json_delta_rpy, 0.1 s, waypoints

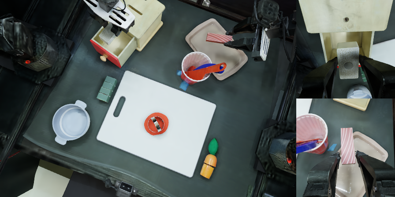R 244 -122 149, -9 73 -68, 99 15 3, 24. L 138 224 149, 1 1 -100, -25 -97 -1, 35. Camera -100 15 697, 14 4 -99, 37 -93 1

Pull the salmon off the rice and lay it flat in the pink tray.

{"right": {"position": {"x": 13.7, "y": -8.6, "z": -30.6}, "rotation": {"roll": 2.3, "pitch": 2.8, "yaw": 0.6}, "grip": 0.29}, "left": {"rotation": {"roll": -0.2, "pitch": -0.4, "yaw": -0.2}, "grip": 0.00}}
